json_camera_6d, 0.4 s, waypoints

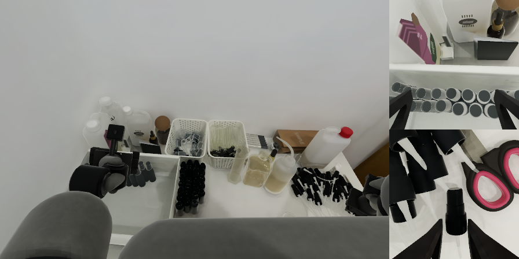R 550 284 670, 12 56 82, 80 44 -41, 27. L -246 87 629, -16 -9 98, 98 13 17, 89. Base. Camera 696, 1 -69 -73
{"right": {"position": [0.550, 0.284, 0.670], "rotation": [0.590, -0.706, 0.392, 0.799, 0.436, -0.415], "gripper": 0.027}, "left": {"position": [-0.246, 0.087, 0.629], "rotation": [0.143, -0.988, -0.065, 0.976, 0.130, 0.174], "gripper": 0.089}, "base": [0.000, 0.000, 0.000]}

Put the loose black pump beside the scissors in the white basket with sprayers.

{"right": {"position": [0.549, 0.283, 0.672], "rotation": [0.586, -0.710, 0.389, 0.801, 0.437, -0.408], "gripper": 0.018}, "left": {"position": [-0.247, 0.088, 0.629], "rotation": [0.144, -0.988, -0.065, 0.976, 0.130, 0.175], "gripper": 0.089}, "base": [0.000, 0.000, 0.000]}
